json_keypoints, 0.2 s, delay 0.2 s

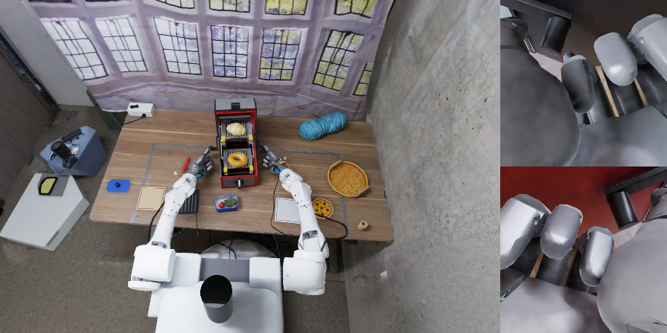R 705 -96 117, 54 80 25, -37 -4 93, 54, tips -50 -134 238, -49 -201 239, -15 -137 142, 7 -135 145, 23 -142 130. L 673 152 119, 71 -65 26, 38 5 -93, 47, tips -40 136 232, -40 193 233, -12 139 145, 10 140 147, 28 145 133. Camera -161 -49 1350, 52 0 -86, 4 -100 2
{"right": {"points": [640.0, -192.0, 87.2, 719.0, -94.5, 82.6, 691.9, -97.4, 151.5], "thumb": [-49.8, -133.6, 237.6], "index": [-48.6, -200.8, 238.7], "middle": [-14.6, -136.7, 142.3], "ring": [7.4, -135.4, 145.0], "little": [23.1, -141.6, 129.7]}, "left": {"points": [587.9, 230.7, 88.5, 685.9, 153.8, 88.4, 660.7, 150.8, 150.4], "thumb": [-40.2, 136.1, 232.5], "index": [-39.5, 193.2, 233.4], "middle": [-12.3, 139.2, 144.7], "ring": [10.2, 140.3, 146.7], "little": [28.3, 144.8, 133.3]}}

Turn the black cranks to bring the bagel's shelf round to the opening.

{"right": {"points": [639.9, -186.5, 89.0, 718.5, -88.8, 85.3, 691.3, -91.8, 153.2], "thumb": [-49.8, -133.5, 237.6], "index": [-48.6, -201.0, 238.7]}, "left": {"points": [588.5, 221.6, 87.6, 687.5, 145.3, 85.9, 661.3, 142.0, 150.8], "thumb": [-39.9, 137.0, 232.3], "index": [-39.5, 193.1, 233.3]}}
